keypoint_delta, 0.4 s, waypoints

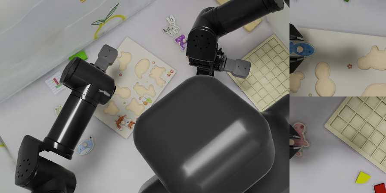R 218 1212 266, 20 98 -5, -28 0 -96, 11. L -161 1195 201, 0 100 1, 88 1 -48, 27. Camera 1236, 0 99 16, 100 0 0

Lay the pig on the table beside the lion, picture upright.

R499503500506501515497500482 L501516499476499511523500485
